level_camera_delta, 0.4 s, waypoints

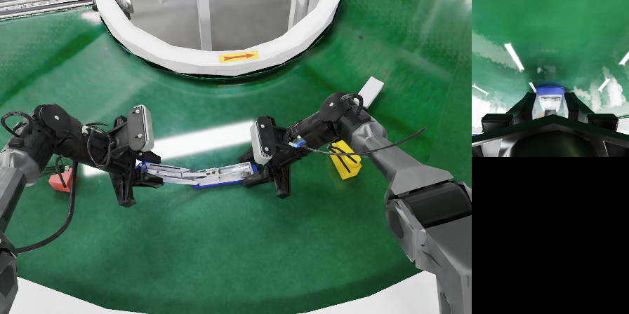R 23 814 408, -71 70 -11, 15 0 -99, 34. L -146 756 379, 59 80 10, -16 -1 99, 30. Camera 829, 0 88 47, 100 0 0

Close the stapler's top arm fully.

R499500500500501500466 L484533496500500496495
